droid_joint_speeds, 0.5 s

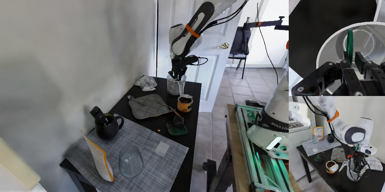R joints -25 18 -7 -128 -11 144 22, 443 -305 91, -11 -12 -99, 69 71 -16, 14. Camera 309 569 530, 34 -76 -55, -92 -39 -3

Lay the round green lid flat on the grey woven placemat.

[0.02, 0.00, -0.01, 0.00, -0.02, 0.00, 0.03, 1.00]
